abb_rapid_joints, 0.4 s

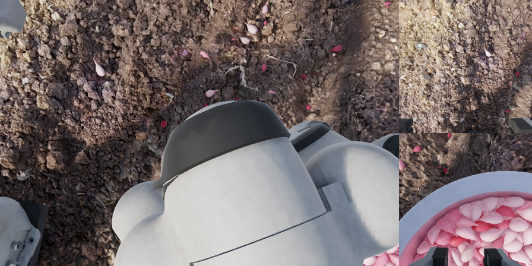R joints -34 -5 -28 -168 -12 164 -2, 168 -496 227, -1 -1 -100, -7 -100 1, 30. L joints -1 -38 0 -160 0 121 45, 326 205 419, -2 0 -100, -1 -100 0, 78. Camera -9 -225 1161, 26 3 -96, 13 -99 0
T_ROB_R: MoveAbsJ [-34.0,-4.7,-28.2,-168.4,-11.7,164.4,-1.8], vmax, fine, tool0;
T_ROB_R: g_MoveTo 30.2;
T_ROB_L: MoveAbsJ [-1.0,-37.7,0.2,-159.6,-0.1,120.7,44.6], vmax, fine, tool0;
T_ROB_L: g_MoveTo 78.0;

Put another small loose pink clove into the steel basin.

T_ROB_R: MoveAbsJ [-17.8,15.6,-16.9,-150.6,-7.0,166.4,-4.1], vmax, fine, tool0;
T_ROB_R: g_MoveTo 29.8;
